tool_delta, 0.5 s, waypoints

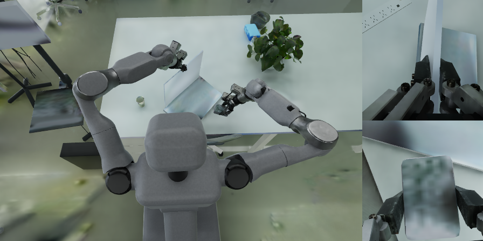R 247 1064 624, -41 90 12, 27 0 96, 60. L 25 898 804, 38 81 45, 81 -5 -59, 9. Camera 1192, 0 89 46, 100 0 0

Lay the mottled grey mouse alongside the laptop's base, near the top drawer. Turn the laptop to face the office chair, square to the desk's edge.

R499499500500500500458 L510504499494501508491
